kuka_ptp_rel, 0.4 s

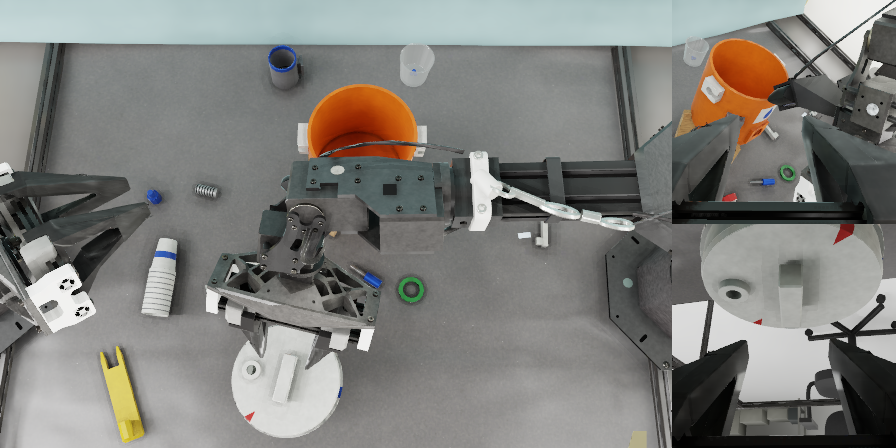R joints 4 27 -20 28 78 98, -100 39 203, -49 12 -87, -21 -98 -2, 42. L joints -40 -34 37 75 76 -114, 4 162 356, 57 -77 -27, -67 -63 40, 33. Camera -145 -12 810, 28 1 -96, 2 -100 0

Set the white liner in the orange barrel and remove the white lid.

R: PTP_REL {A1 0.01, A2 0.05, A3 -0.16, A4 -0.03, A5 0.10, A6 0.06}
R: GRIP(41.7)
L: PTP_REL {A1 0.04, A2 -0.25, A3 0.15, A4 0.10, A5 -0.23, A6 -0.39}
L: GRIP(34.3)
